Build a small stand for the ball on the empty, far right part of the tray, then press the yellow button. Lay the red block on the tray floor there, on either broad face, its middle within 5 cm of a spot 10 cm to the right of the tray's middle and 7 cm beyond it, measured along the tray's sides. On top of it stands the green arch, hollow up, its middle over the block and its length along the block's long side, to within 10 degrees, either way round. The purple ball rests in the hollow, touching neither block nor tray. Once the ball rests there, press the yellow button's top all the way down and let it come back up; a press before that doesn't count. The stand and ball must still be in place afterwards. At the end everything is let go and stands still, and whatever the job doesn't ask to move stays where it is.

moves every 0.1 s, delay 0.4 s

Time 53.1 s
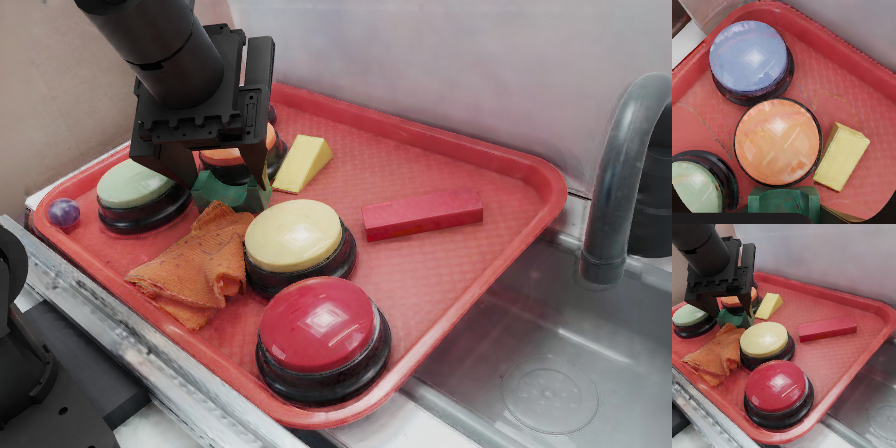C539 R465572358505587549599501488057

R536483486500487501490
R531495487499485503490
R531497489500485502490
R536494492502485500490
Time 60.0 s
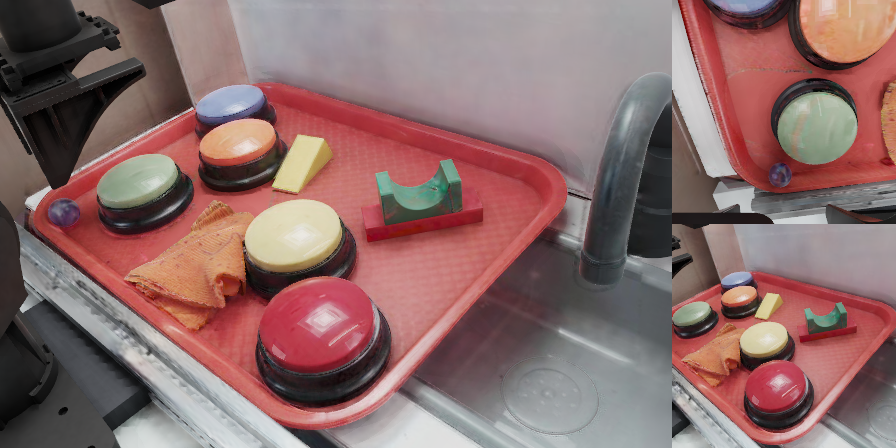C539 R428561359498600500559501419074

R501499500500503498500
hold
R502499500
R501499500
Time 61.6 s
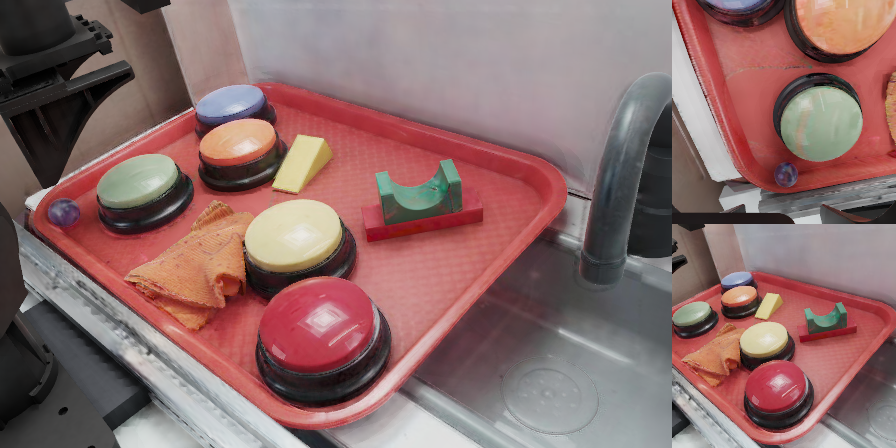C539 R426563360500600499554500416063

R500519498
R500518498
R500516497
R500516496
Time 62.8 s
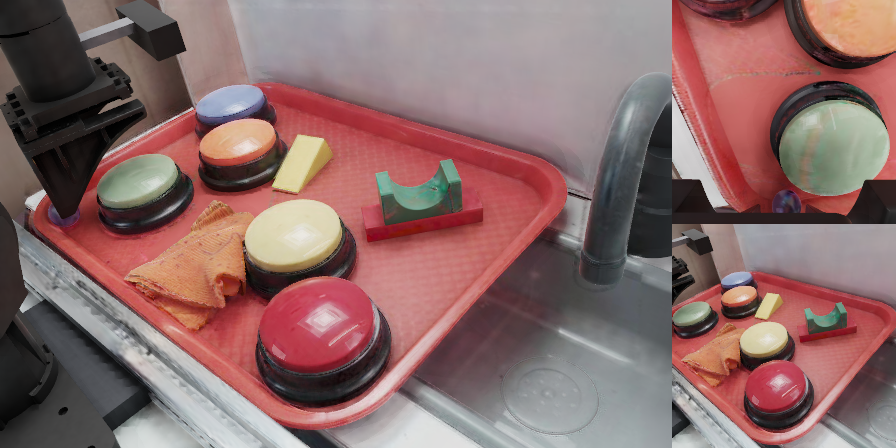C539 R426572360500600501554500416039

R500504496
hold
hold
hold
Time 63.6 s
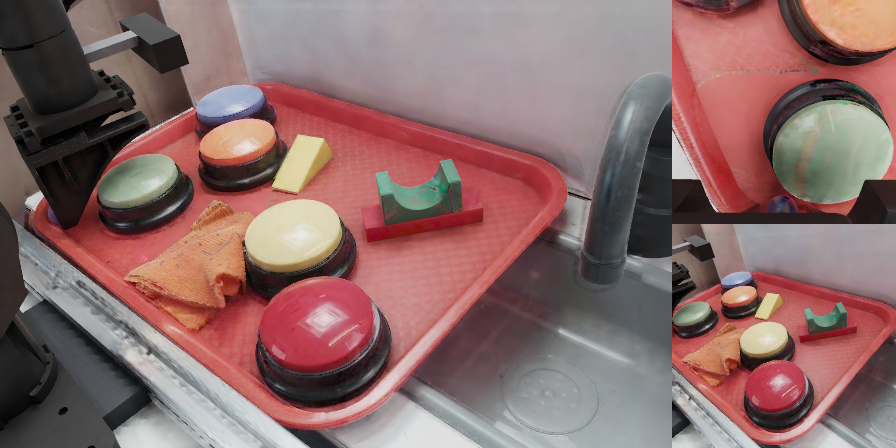C539 R426574359500600499554499416039

R500500500500499500487
R500500500500500500487
R500500500500500500487
R500500500500500500493
R500500500500500500493
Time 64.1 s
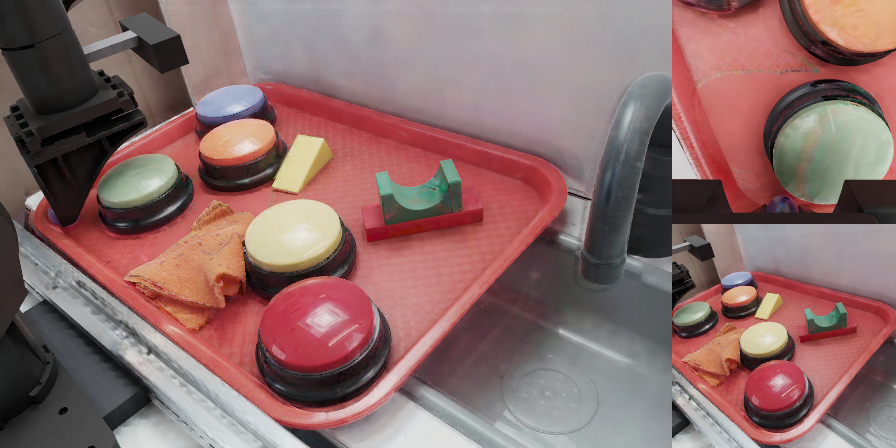C539 R426574359500600499554499416026

R500485500500501499493
R501471500501503497490
R516456499503507493490
R531445498506511490490
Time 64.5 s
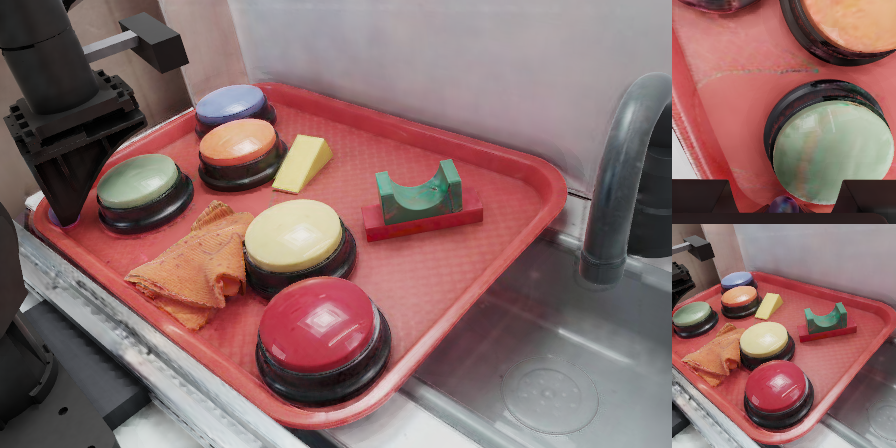C539 R426574359500600499555499416023

R542458493505512488490
R547474487502511488490
R547488482499509489490
R534493487499505491490
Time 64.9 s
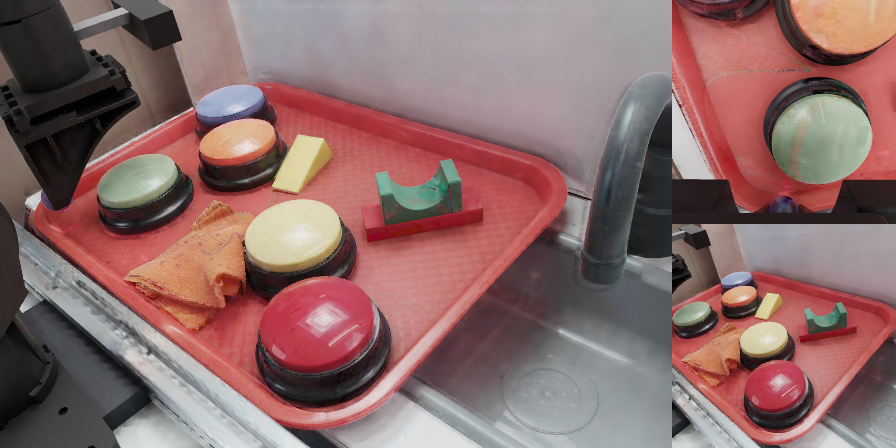C539 R428567359502600501553500415023

R535494490501504491490
R537495491502504491490
R545496490503506490490
R536497493503504491490
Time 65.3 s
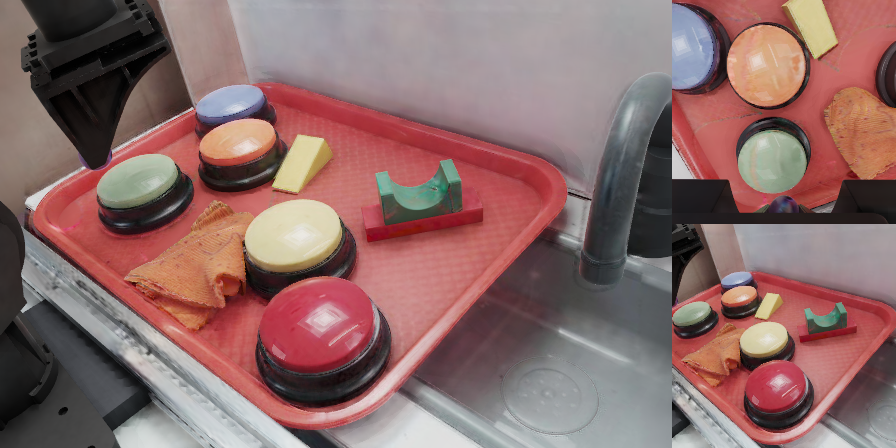C539 R442560357513599503539498408023

R535497495503502490490
R538497495503503490490
R546497494504505489490
R537497495503504490490
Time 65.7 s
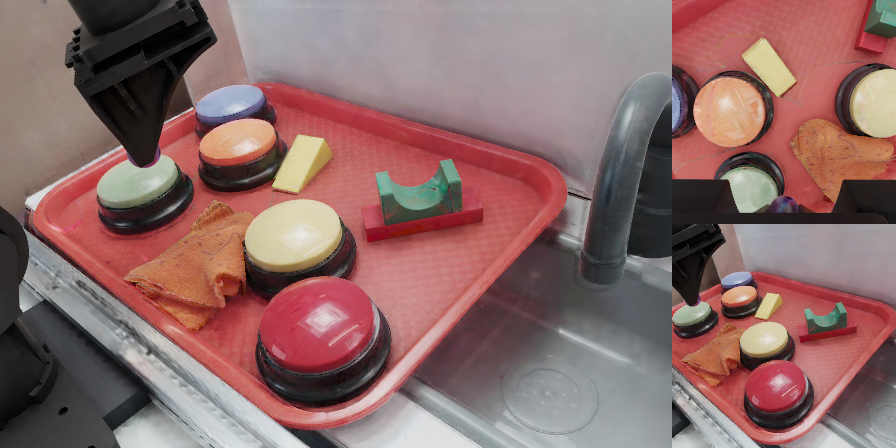C539 R454559354520598503531496405023

R537497496503503490490
R539497496503504490490
R546498493503506489490
R537498495502505491490
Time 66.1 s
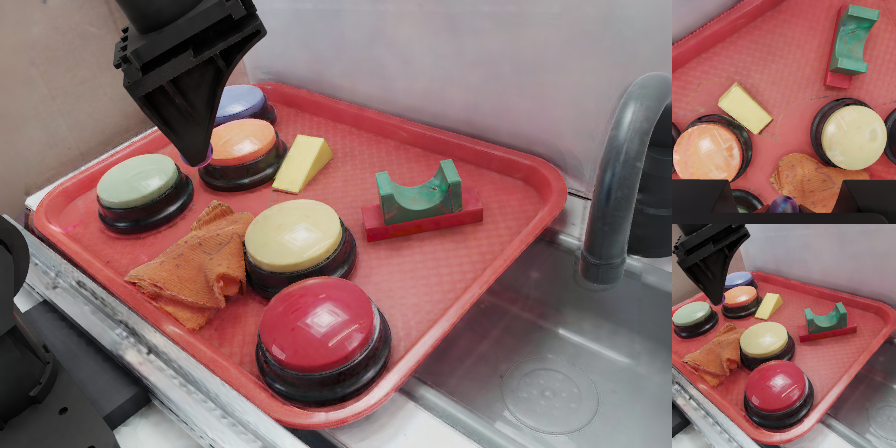C539 R465559351527596503524496403023

R538498497502504491490
R541497497503505490490
R549497495504506489490
R540495498503505490490
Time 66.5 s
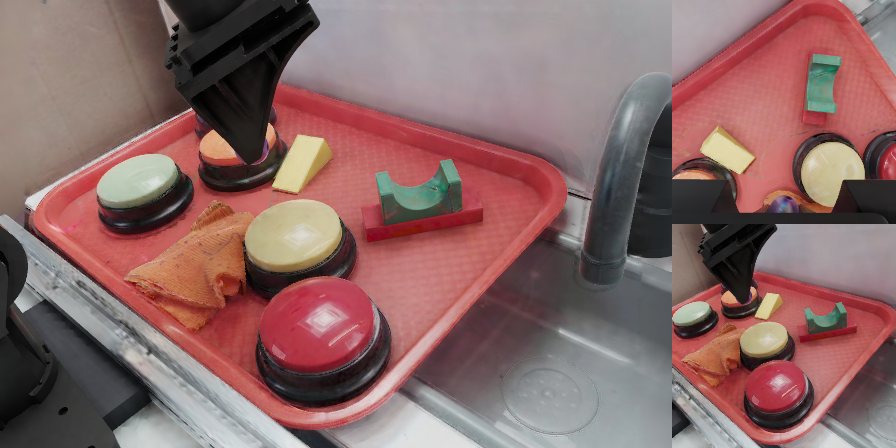C539 R477559349535594504517497402023

R542495500503502491490
R543494501502501492490
R546494500503501493490
R538491503503500493490
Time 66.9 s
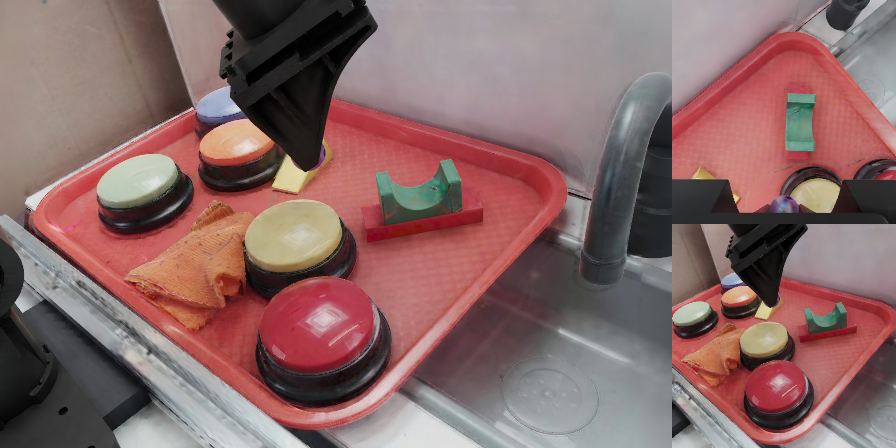C539 R487560346541591502510498401023

R528496506504499494490
R521501507503498496490
R518506506503498497490
R516507504503499497490
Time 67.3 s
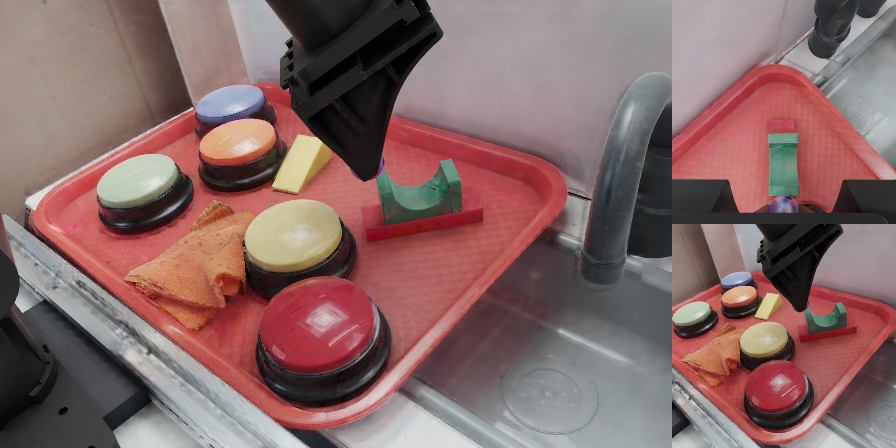C539 R498562343545590500506497400023

R512503504503499497490
R508504504502499498490
R504507503
R502510502
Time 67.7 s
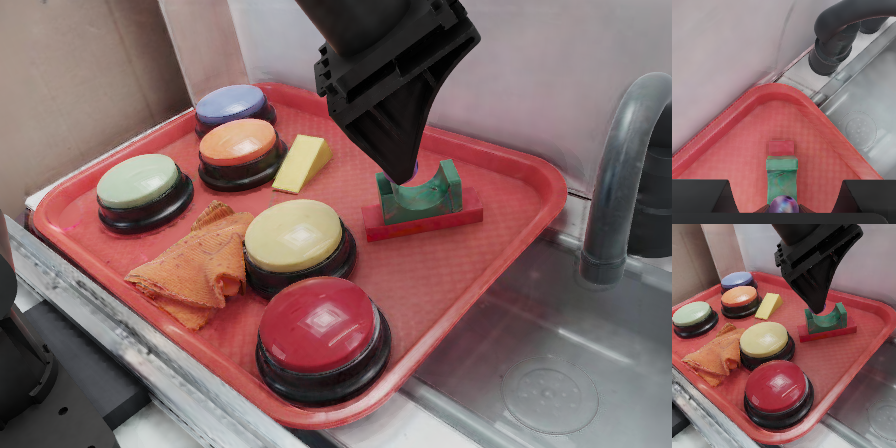C539 R503564344546589501507498400023

R500511502
R501509502
R502505503
R502502503
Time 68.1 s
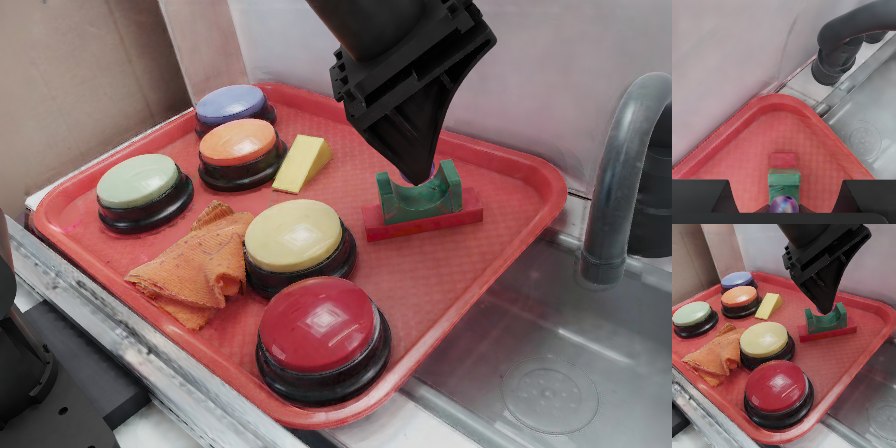C539 R505565344548588503508499400023

R502501503
R501501502
R500501502
R500501502
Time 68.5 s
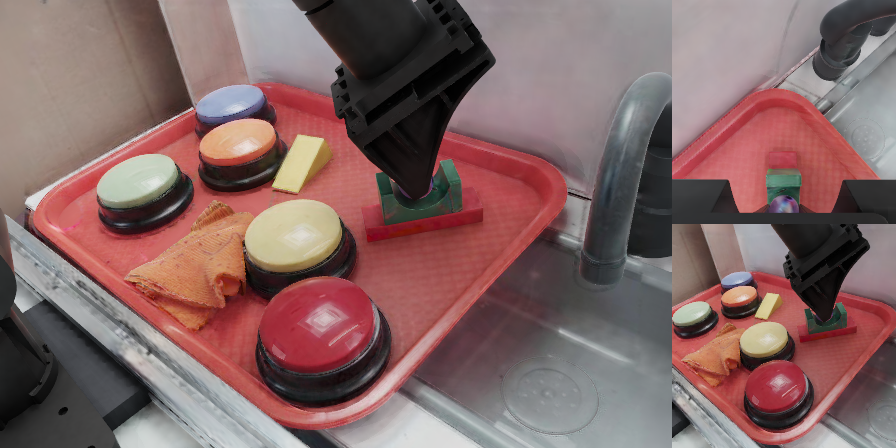C539 R505568344548588502508498400023

hold
R500500501501500500519
R500500501501500500519
R500488500501500500515
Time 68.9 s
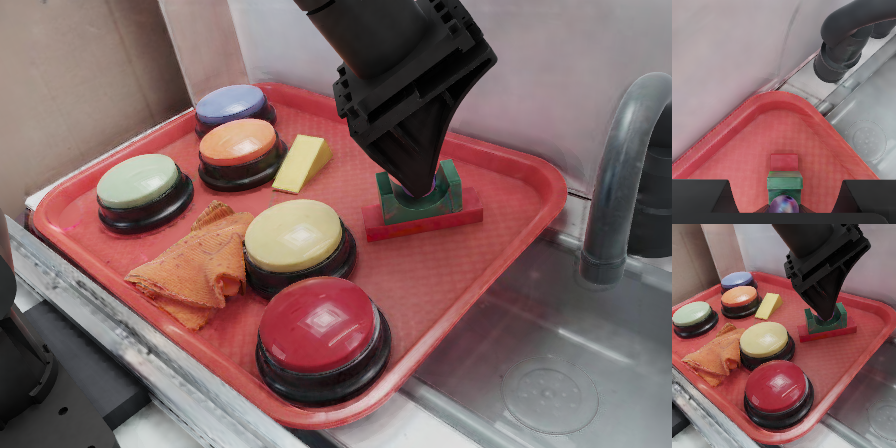C539 R506568344548587503508499400023

R500476500
R487470495500500505500
R477464491500501508500
R477469491500501507500
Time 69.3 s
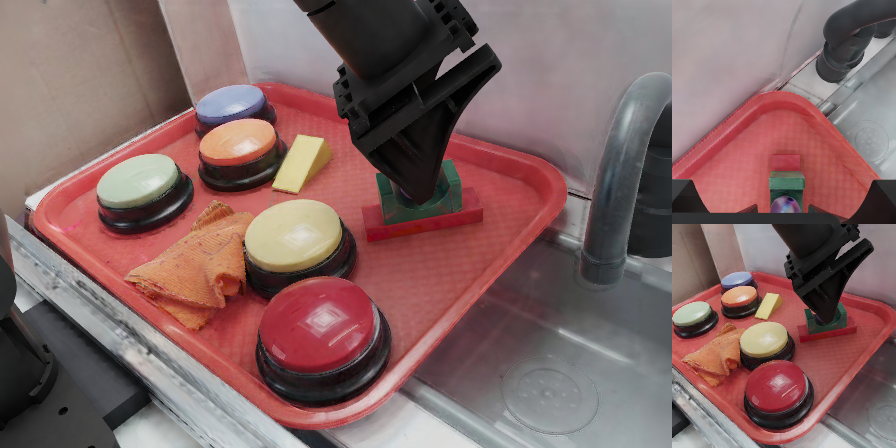C539 R506568345548588504508500400043

R467480488499501510500
R463490487499501511500
R461493486499501511500
R466494487499501509500
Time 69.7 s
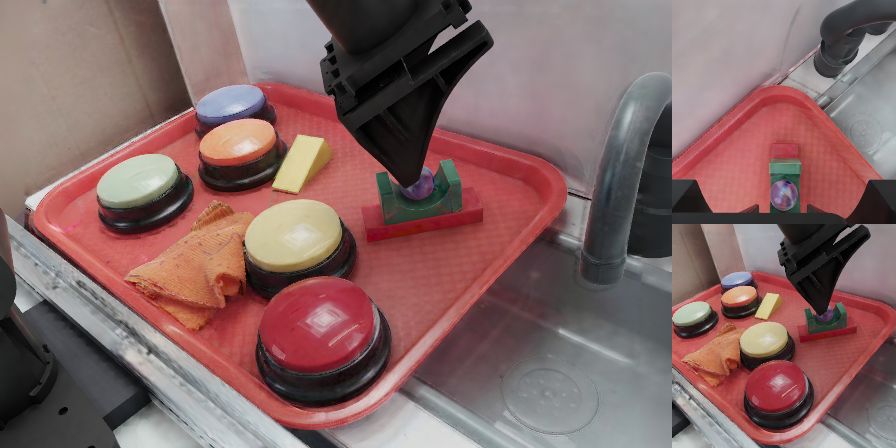C539 R502562344544590504509500400041

R469497488499502509500
R473498490499502508500
R477498491500502507500
R480497492500502505500
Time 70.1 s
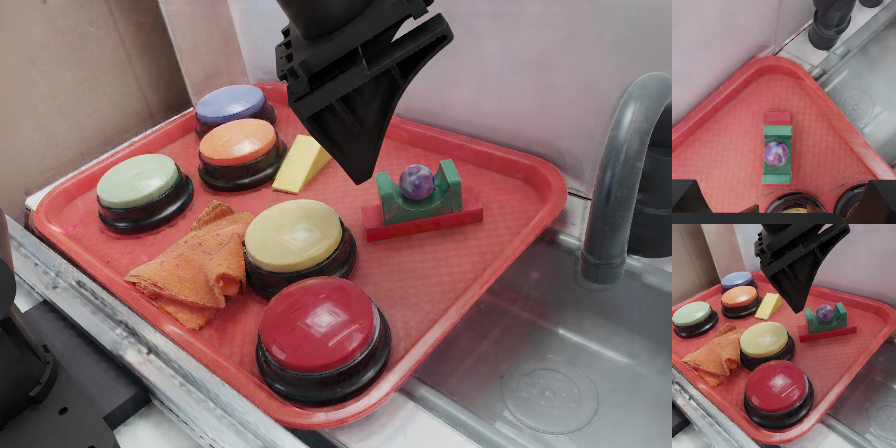C539 R494559341536593503510500400041

R483496493500502504500
R485496494500502504500
R485496495500502504500
R485496494500502503500
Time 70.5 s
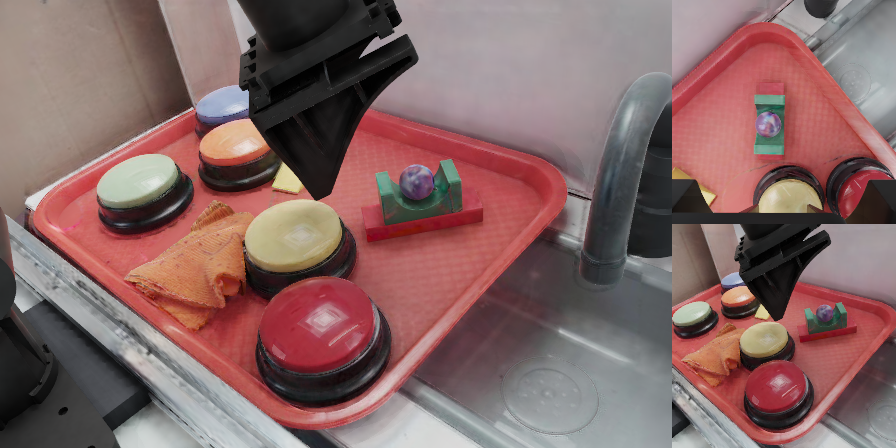C539 R487560338530595502510499401041

R487496495500502502500
R490496496
R494496498
R495496498
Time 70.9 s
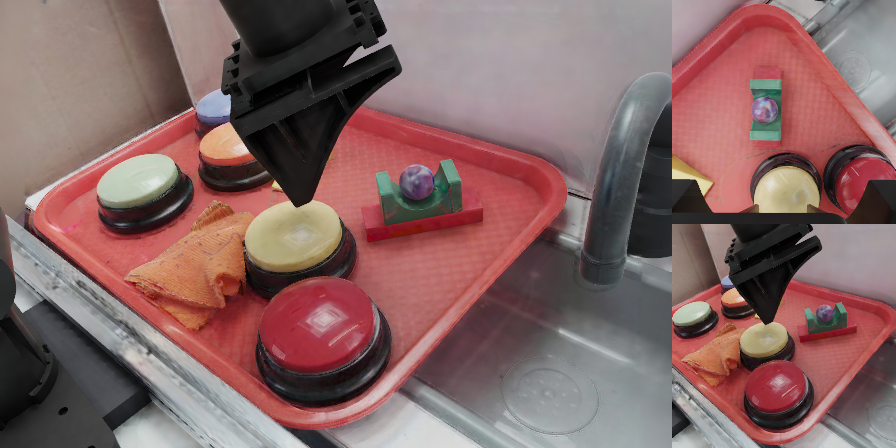C539 R484560337526596502510499401041

R495496498
R495496498
R496497498
R497498499
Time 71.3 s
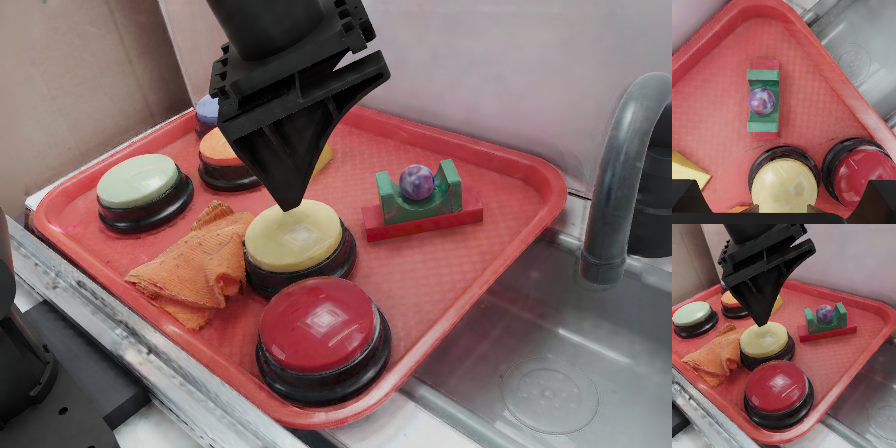C539 R483560337525597502510499401041

hold
hold
hold
hold
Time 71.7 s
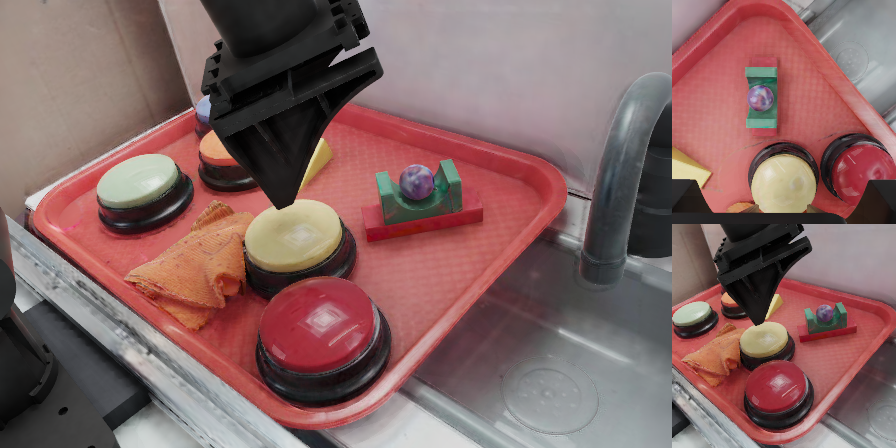C539 R482559336525597502509499400041

hold
R501508500
R502514500
R503516500
R505514502
R508512503
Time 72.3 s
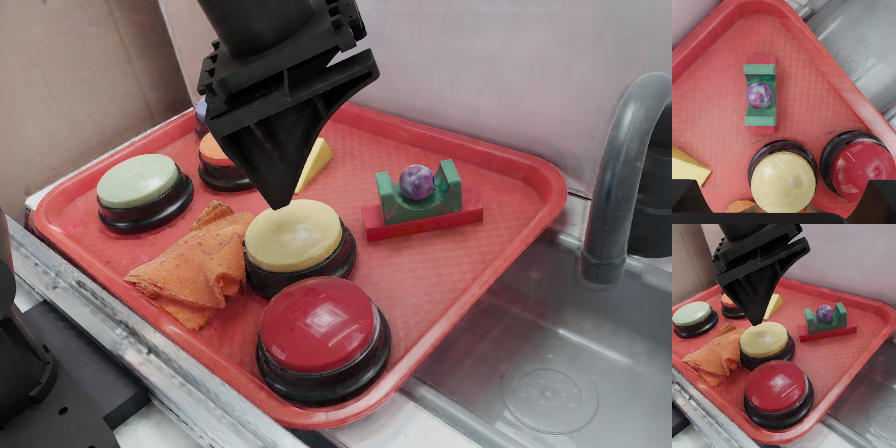C539 R481559336525597501508499400041

R508512503
R508511503
R507511503
R507511502
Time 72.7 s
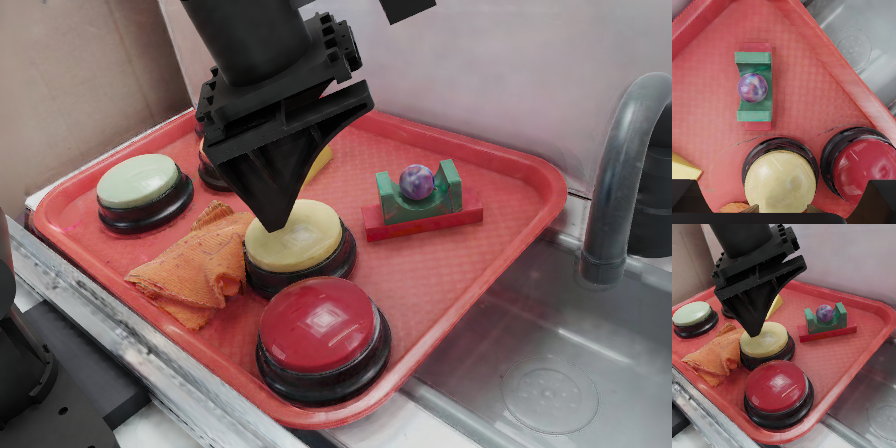C539 R480563335523597501508499400041

R506512502
R506509502
R506507502
R506506502
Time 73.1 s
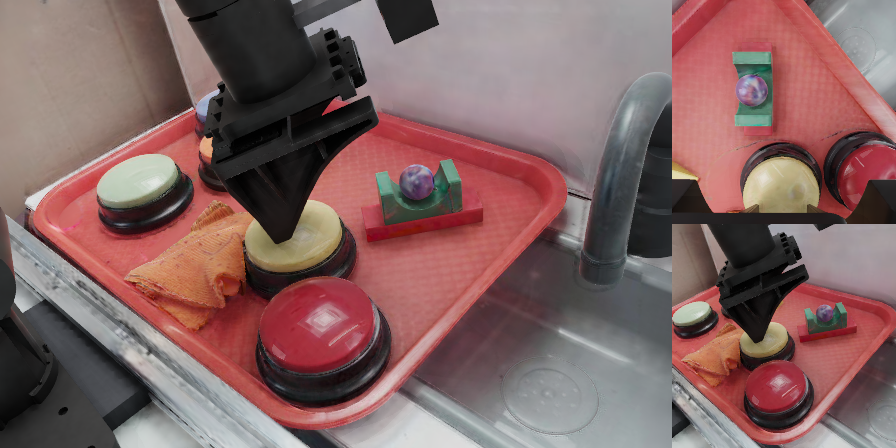C539 R480566336524597501508499400041

R506506502
R506506502
R506506502
R506504502
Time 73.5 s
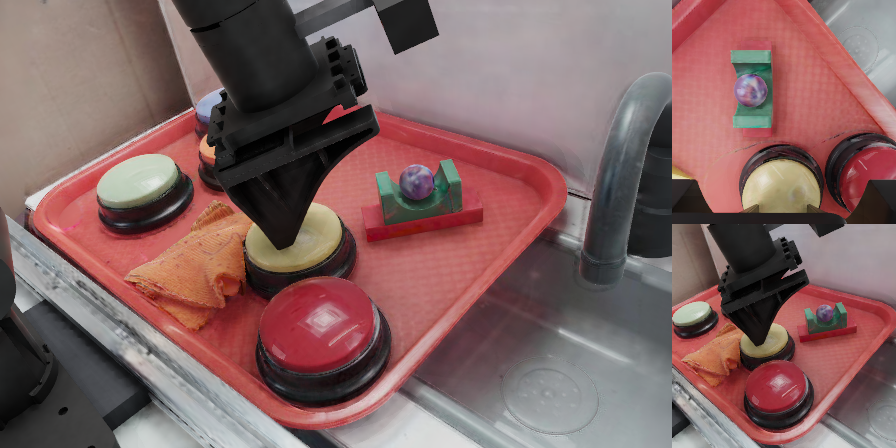C539 R480567336524597501508499400041

R505503502
R505503502
R505503502
R505503502
R505503502
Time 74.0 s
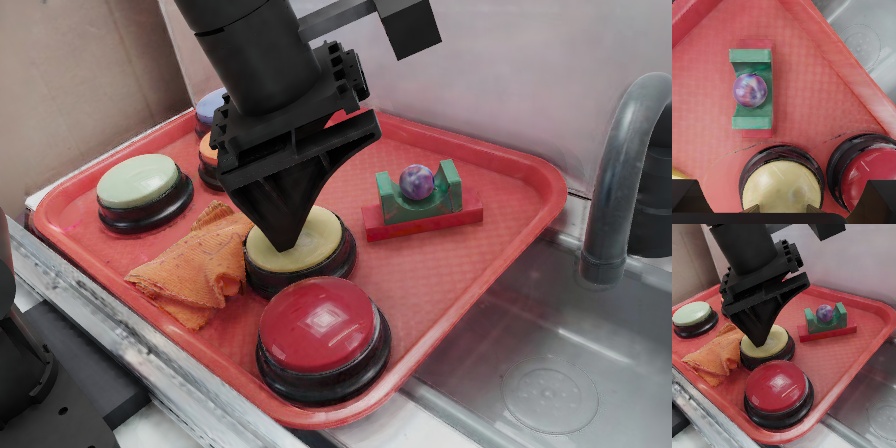C539 R480568336523597501508499400041

R505503502
R505503502
R505503502
R505503502
R505503502
R505489502
R505475502
R505458502
R505444502
R501455500
R494472496
R488488493498500504500
R488492493498500504500
R492492495
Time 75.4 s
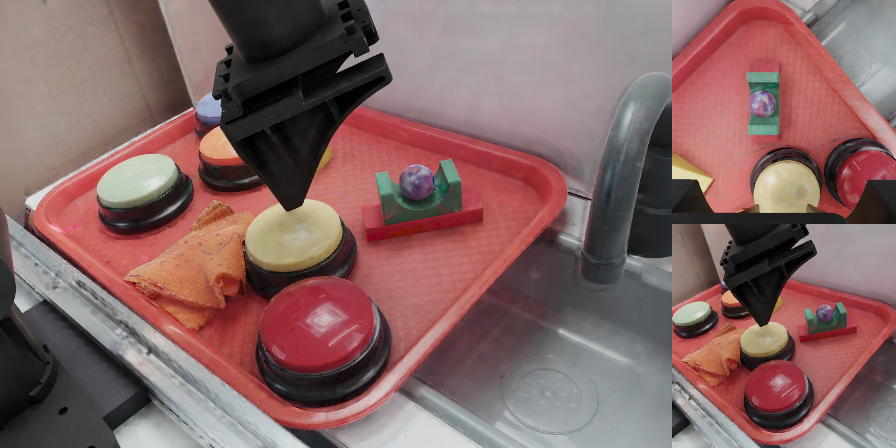C539 R484558338527596503508501400041

R494492496
R497491498
R500492499
R502494501
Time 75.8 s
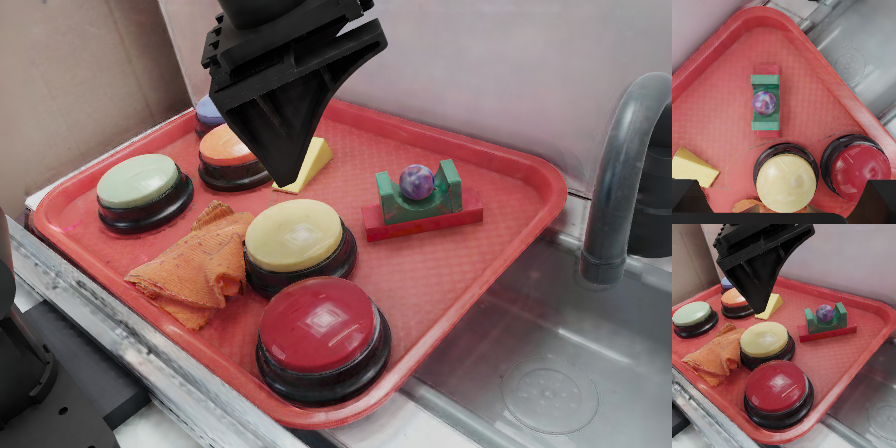C539 R483555337525597502508500400041

R501498501
R500500500
hold
hold
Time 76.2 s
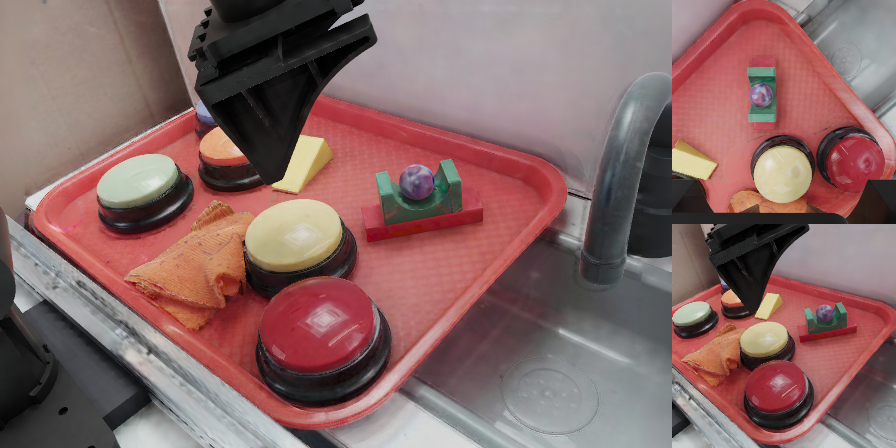C539 R481553336524597501508500400041

hold
hold
hold
hold
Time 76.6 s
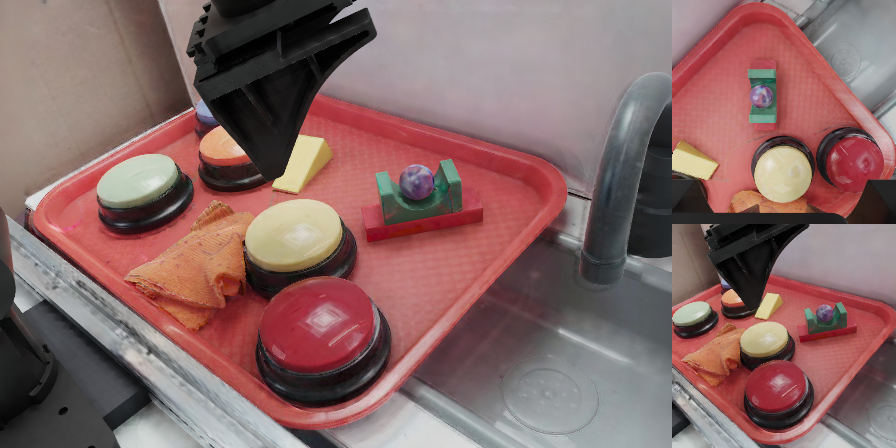C539 R482553336524597502508500400041

hold
hold
hold
hold
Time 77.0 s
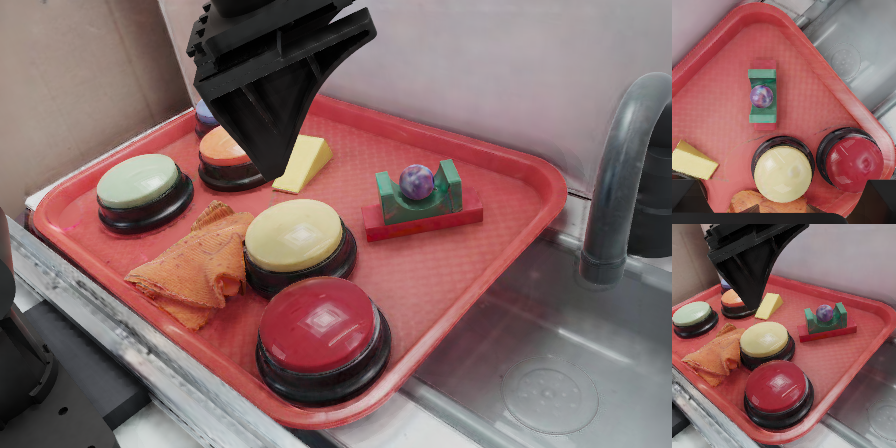C539 R482553336524597502508500400041

hold
hold
hold
hold
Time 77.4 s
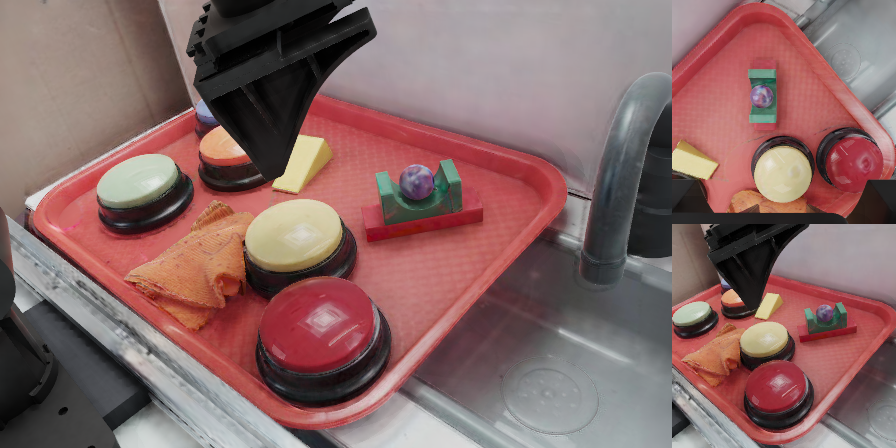C539 R482553336524597502508500400041

done
